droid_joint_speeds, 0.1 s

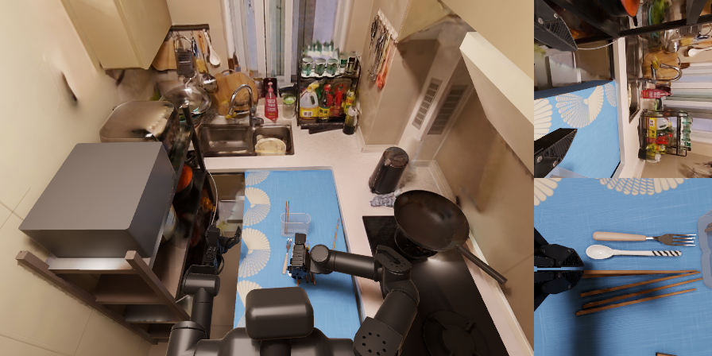R joints -72 -41 97 -105 -148 11 -71, 395 -102 48, 9 -1 -100, -13 -99 0, 5. L joints -1 9 0 -119 8 43 -6, 584 220 190, 95 -15 -28, -15 -99 1, 108. Camera -106 -5 1306, 66 3 -75, 2 -100 -3

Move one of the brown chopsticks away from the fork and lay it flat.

[-0.04, -0.16, 0.02, 0.00, 0.03, 0.12, 0.06, 1.00, 0.00, 0.00, 0.00, 0.00, 0.00, 0.00, 0.00, 0.00]
